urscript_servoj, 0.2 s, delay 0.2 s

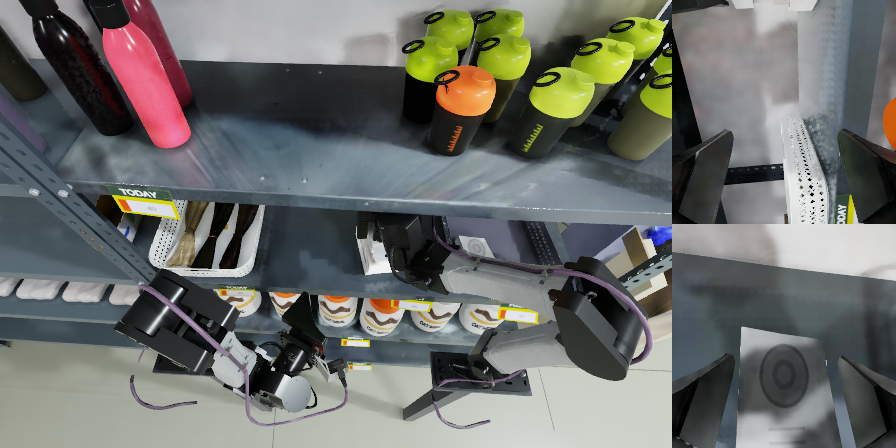R joints 52 77 39 16 40 15, 310 -83 154, 94 15 -29, 16 -99 0, 86. L joints -110 101 12 53 -82 55, 99 82 73, 89 -45 -8, -6 4 -100, 87. Camera -177 1 820, 56 3 -83, 6 -100 0
servoj([0.9043, 1.3464, 0.6748, 0.2795, 0.7038, 0.2598]) # right
rq_move(3) # right
servoj([-1.9271, 1.7544, 0.2166, 0.9175, -1.4353, 0.9604]) # left
rq_move(1) # left

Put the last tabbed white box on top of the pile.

servoj([0.9584, 1.2739, 0.6216, 0.2499, 0.7577, 0.2779]) # right
rq_move(1) # right
rq_move(0) # left
